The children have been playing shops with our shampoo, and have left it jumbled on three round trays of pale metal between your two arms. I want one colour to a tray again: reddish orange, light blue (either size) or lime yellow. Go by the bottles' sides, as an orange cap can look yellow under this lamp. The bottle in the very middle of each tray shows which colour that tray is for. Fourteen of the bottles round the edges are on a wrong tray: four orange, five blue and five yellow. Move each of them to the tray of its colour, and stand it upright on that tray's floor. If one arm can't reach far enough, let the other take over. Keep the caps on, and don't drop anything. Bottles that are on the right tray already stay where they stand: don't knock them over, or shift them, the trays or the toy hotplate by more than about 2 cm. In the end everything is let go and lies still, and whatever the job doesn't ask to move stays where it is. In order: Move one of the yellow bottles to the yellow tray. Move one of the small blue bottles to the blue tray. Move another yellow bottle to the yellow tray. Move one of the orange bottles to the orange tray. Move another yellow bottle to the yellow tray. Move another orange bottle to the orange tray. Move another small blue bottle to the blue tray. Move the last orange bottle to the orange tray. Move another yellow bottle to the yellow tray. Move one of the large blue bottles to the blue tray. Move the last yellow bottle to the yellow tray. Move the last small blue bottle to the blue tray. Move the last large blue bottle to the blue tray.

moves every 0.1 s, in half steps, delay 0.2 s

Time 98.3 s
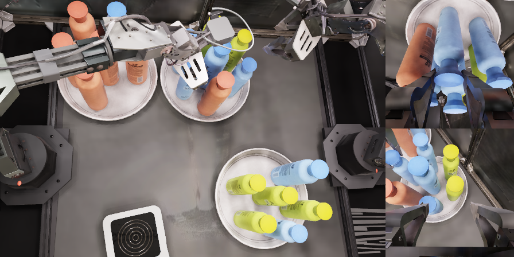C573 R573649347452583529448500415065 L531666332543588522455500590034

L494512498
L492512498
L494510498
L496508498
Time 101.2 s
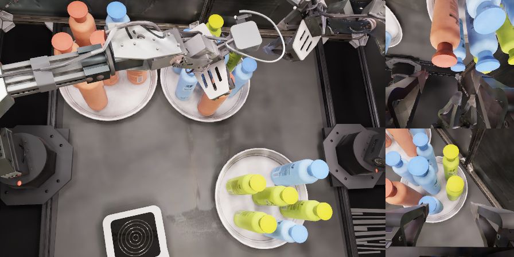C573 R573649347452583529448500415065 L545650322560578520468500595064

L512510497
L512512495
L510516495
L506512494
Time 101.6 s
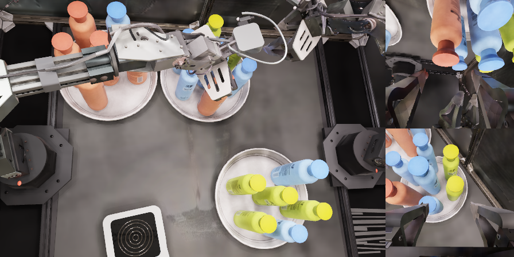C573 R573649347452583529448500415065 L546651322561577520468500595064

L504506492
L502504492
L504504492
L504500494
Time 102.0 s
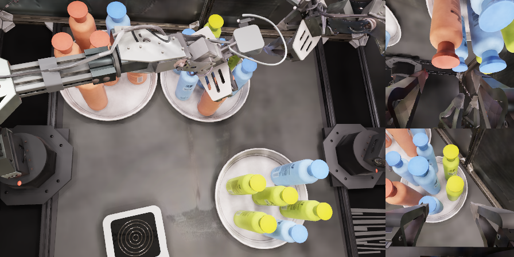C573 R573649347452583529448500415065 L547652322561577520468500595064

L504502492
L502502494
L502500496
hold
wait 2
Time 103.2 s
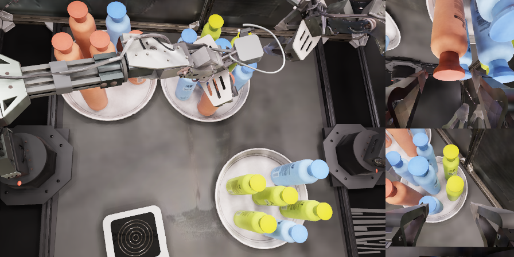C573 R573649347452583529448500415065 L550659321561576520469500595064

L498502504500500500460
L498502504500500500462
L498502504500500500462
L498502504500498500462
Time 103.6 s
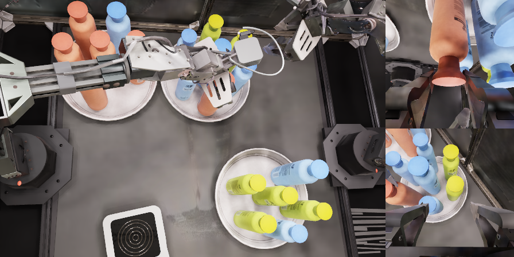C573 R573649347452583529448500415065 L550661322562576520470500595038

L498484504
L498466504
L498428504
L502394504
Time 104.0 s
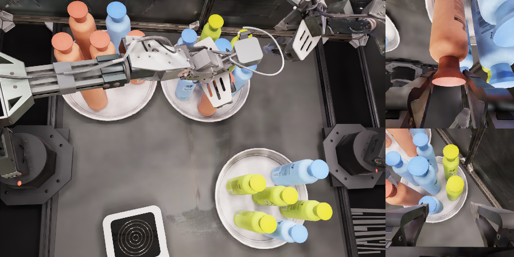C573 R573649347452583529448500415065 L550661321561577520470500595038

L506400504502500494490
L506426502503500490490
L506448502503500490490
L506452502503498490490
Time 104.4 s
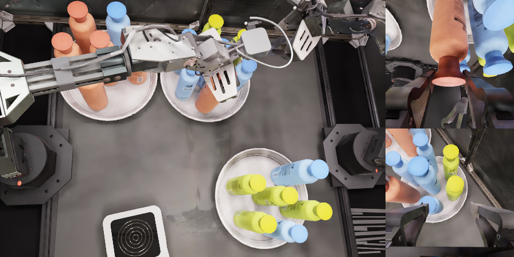C573 R573649347452583529448500415065 L549653322558580519470500595038

L506454504505498490490
L506454504505500490490
L504462500503500490490
L502470500502500492490
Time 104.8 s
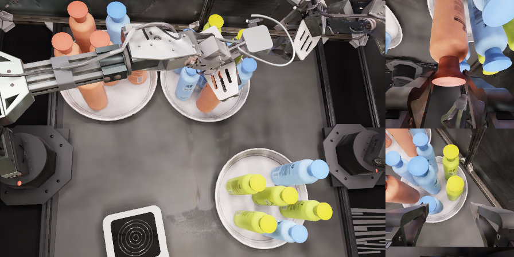C573 R573649347452583529448500415065 L550652322558579519470500595038

L502482500
L502492498
hold
hold
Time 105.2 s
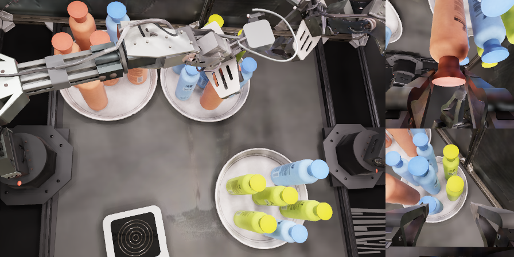C573 R573649347452583529448500415065 L550648322561577520469500595038

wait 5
L481500479500502500490
L464500460500506500490
L445506445498508502490
L437516443498508504490
L426520454498504504490
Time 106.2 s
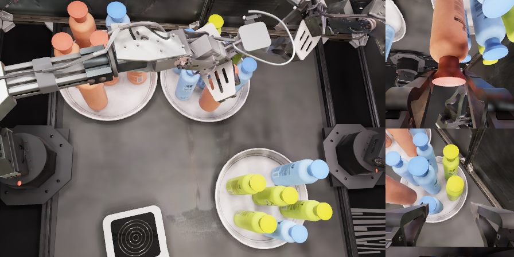C573 R573649347452583529448500415065 L548645320562576520471499596038

L420522466
L415522484498496506490
L414526494498494506490
L414528508498490508490
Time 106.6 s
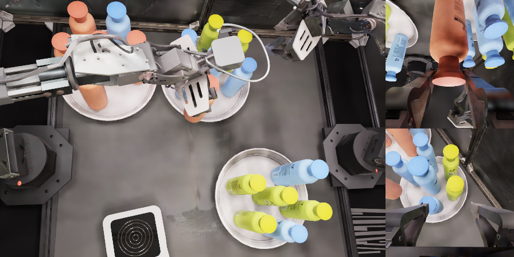C573 R573649347452583529448500415065 L534644310564575518474500597038

L413530518498486508490
L412532530498482508490
L412532532498482508490
L414534534495480510490
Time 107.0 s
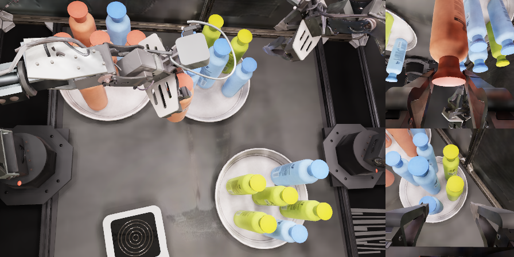C573 R573649347452583529448500415065 L520643311564574521469500595038

L416534536495478510490
L416534538495476510490
L418536540495476510490
L420538544495472510490
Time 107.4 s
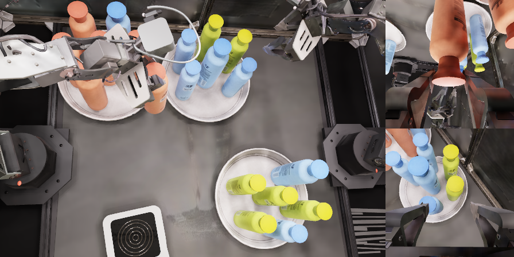C573 R573649347452583529448500415065 L506643316562573528458500591038

L424540544493472510490
L440552535493478512490
L457564526493484510490
L477576515493490510490
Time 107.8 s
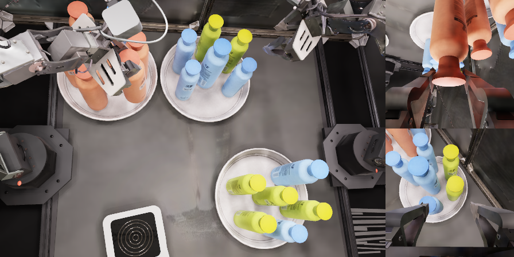C573 R573649347452583529448500415065 L493643323557573538445500584038

L492576510493494510490
L496572506493498510490
L496564504493498510490
L496560506493498510490
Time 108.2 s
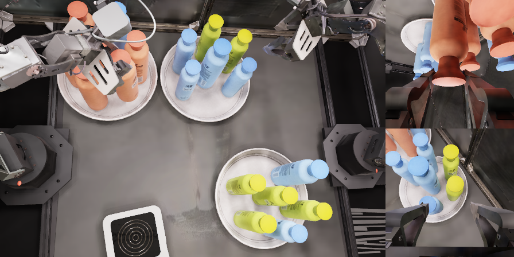C573 R573649347452583529448500415065 L489649325555573540441500581038

L496558504493498510490
L496556504493498510490
L496556504493498510490
L496556504493498510490
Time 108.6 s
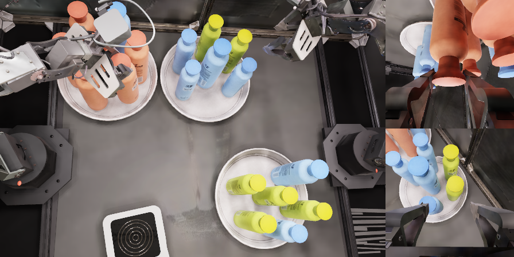C573 R573649347452583529448500415065 L489653325555573540441500581038

L496556504493498510490
L496550504493498510490
L496546504493498512490
L494542506493498512490
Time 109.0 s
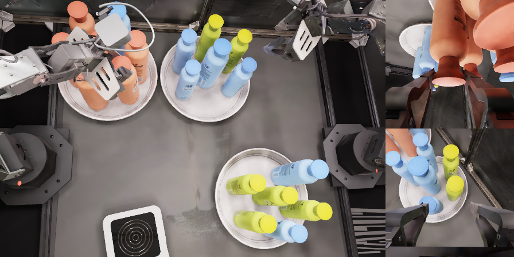C573 R573649347452583529448500415065 L490656325556572540441500581038

L494540504491498512490
L496542502491498512490
L496540502491498512490
L496530502494498508490
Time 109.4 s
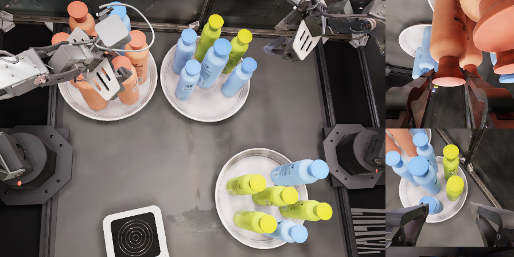C573 R573649347452583529448500415065 L490656325556573541441500581038

L496518502
L496510502
L500504500
L500504498
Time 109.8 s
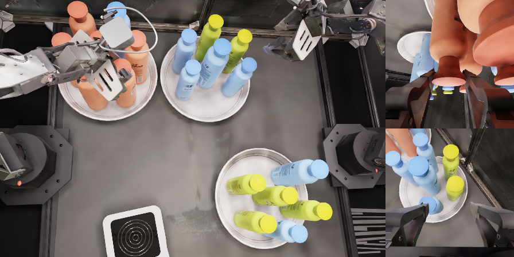C573 R573649347452583529448500415065 L489661325552576539440500580038

hold
hold
hold
L500504498
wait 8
L498502500500502500528
L500500500500500500528
L500502500500500500525
L500496502502500500507
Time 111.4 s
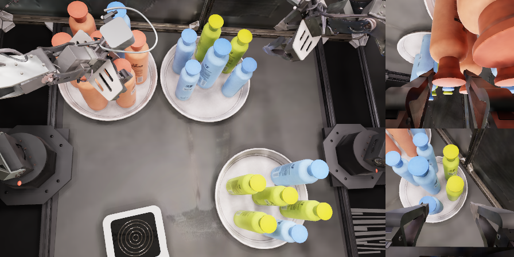C573 R573649347452583529448500415065 L489661325552576538440500580049

L500496502
L500496500
hold
L500468500
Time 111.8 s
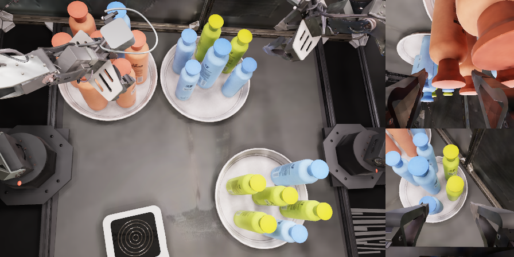C573 R573649347452583529448500415065 L489662326551577539440499580064

L500436500
L504424500500500500500
R483510517498502496500 L503424512498498500500
R468518532496504492500 L503424522496494502500
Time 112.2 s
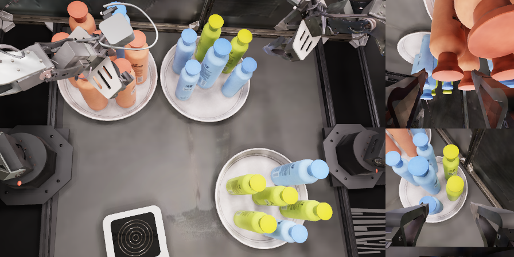C573 R573649347452583529448500415065 L488657325550578538440499580064

R462524542495504490500 L500450548496488504500
R466522542495504490500 L497478564496482506500
R478514529496502494500 L495492554498486504500
R485514519498502496500 L498496548500488502500
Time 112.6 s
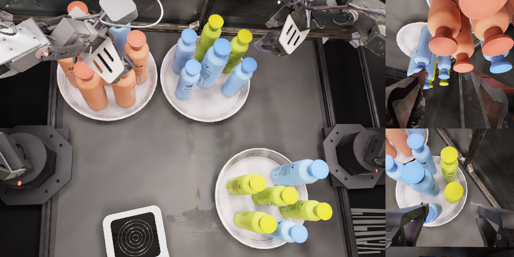C573 R568653351457586527447500415065 L489648330547580538437500577064

R487512513498500498500 L498496546500490502500
R489514511 L498496546500490500500
R492508510498500498500 L498492536500492500500
R494506508 L500492530
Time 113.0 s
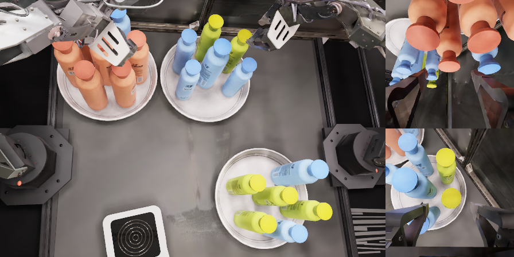C573 R565656354460588526446500416065 L488649338541582539431500572064

R494506508 L503490526502496500500
R494504504 L501490526
R496506506 L499492524502496498500
R496506506 L499490524502494498500
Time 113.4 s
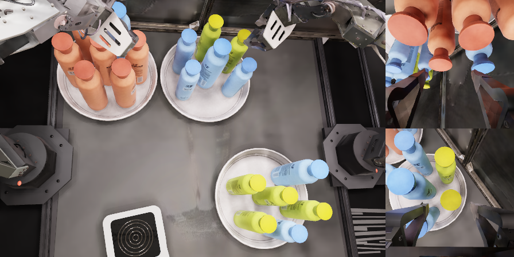C573 R565658355461589525446500416065 L487650342539583540429500570064

R496508504 L499490524
R498510504 L503488522
R500508502 L501488518
R502508502 L501486512
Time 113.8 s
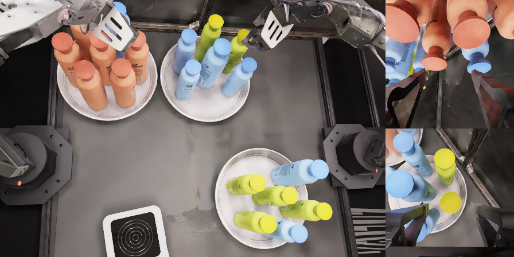C573 R563659356460588525446500416065 L487650345538583540427500568064

R504504502 L502486508
R502506500 L502488506
R502504500 L502488506
R502504500 L502486506
L502490504
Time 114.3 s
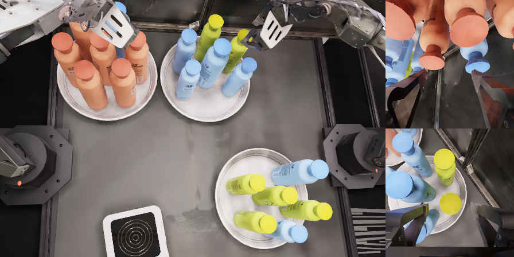C573 R563660356460588525446500416065 L487650346537583540427500568064

L500492504
L500494502
hold
hold
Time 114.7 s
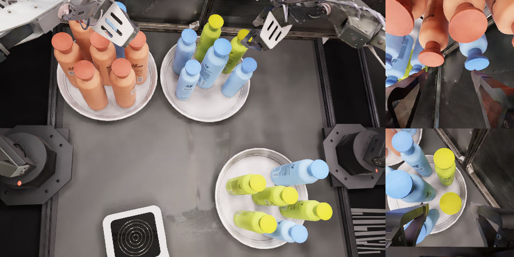C573 R563660356460588525446500416065 L487649347538583541427500568064

hold
R496522506
R490546509
R490552507
R490542507
R494520504502500500460
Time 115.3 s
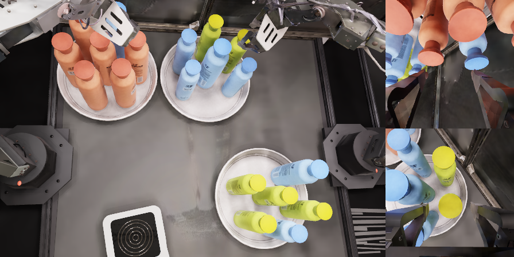C573 R562665357460588525446500416065 L487649347538583542427500568064

R498510500500500500460
R500502498500500500460
R500502500500500500463
R500500500500500500463
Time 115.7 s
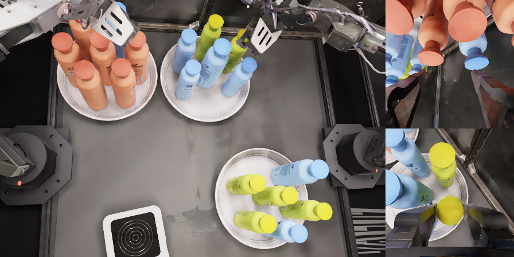C573 R561668357460588526446500416038 L487649347538583542427500568064

R500500500500500500463
R500482500
R502464500
R500428500
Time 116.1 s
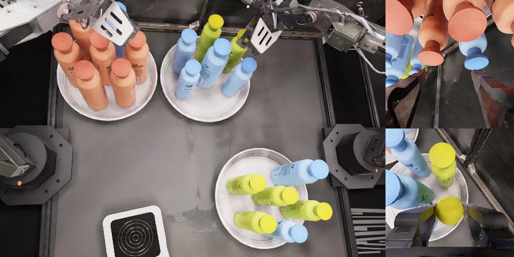C573 R561668357460588526446500416037 L487649347538582542427500568064

R496390504
R494408504504502504490
R496438504504502506490
R496462502504500506490
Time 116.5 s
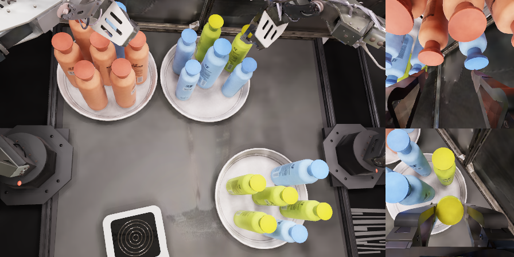C573 R562661357463590524446500416037 L487649347538582542427500568064

R494466502504500506490
R496466502504500508490
R494466504506500508490
R496474502504500506490
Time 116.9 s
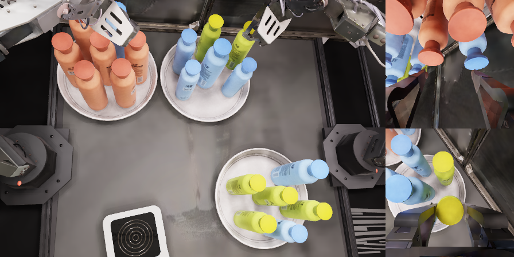C573 R562658357463590524446500416037 L487649347538583542427500568064

R498480502
R498488500
R500496498
hold
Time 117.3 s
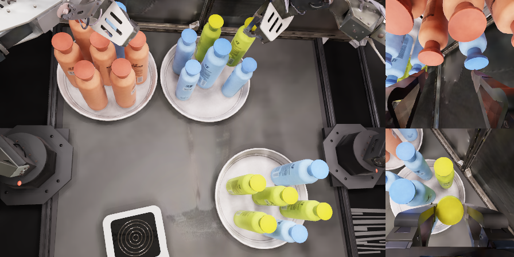C573 R562655357461588525446500416037 L487649347538583542427500568064

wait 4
R526502495500504500490
R553502491500506500490
R573504482500508500490
R583512476498510498490
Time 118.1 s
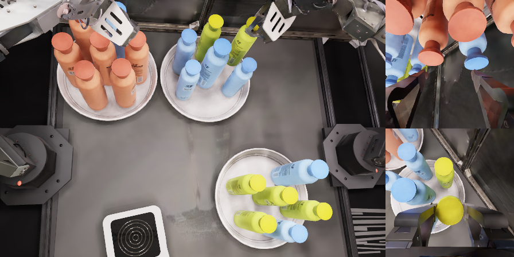C573 R563654357460588526446500416037 L487649347538583542427500568064

R578514464498506498490
R571518452
R555520439498498496490
R546520428498496496490
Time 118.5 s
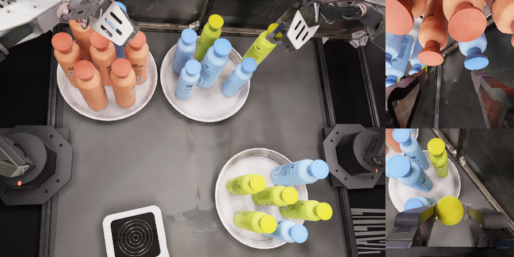C573 R576652352460587528443500418037 L487649347538583542427500568064

R528522417498490496490
R518524413496486496490
R512524415496484494490
R508524414496482494490
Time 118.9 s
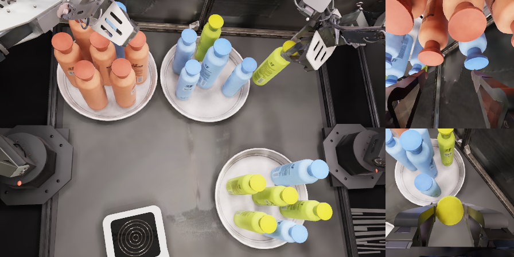C573 R584652340458587527446500416037 L487649347538583542427500568064

R504524414498480494490
R500526414498480494490
R498528414498478492490
R498530414496476492490
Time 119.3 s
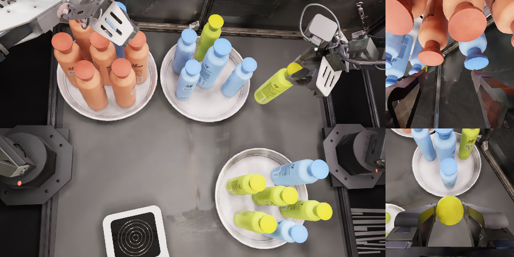C573 R585651325455586522456500410037 L487649347538583542427500568064

R496528416498476492490
R496526418498476492490
R494526416498476492490
R496528416498476492490
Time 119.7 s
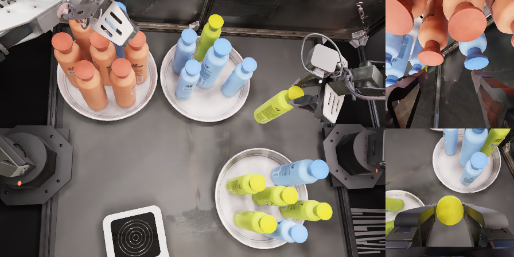C573 R583651310452586515469500405037 L487649347538583542427500568064

R494528416500474492490
R494528416501474490490
R494526416501474490490
R494528418500472492490
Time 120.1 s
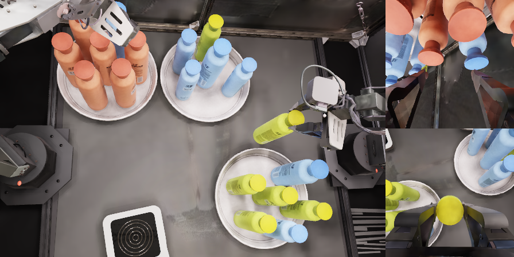C573 R582651295450586507485499401037 L487649347538583542427500568064

R490530423502474492490
R490534427502476492490
R491552447502484492490
R492564470502490492490
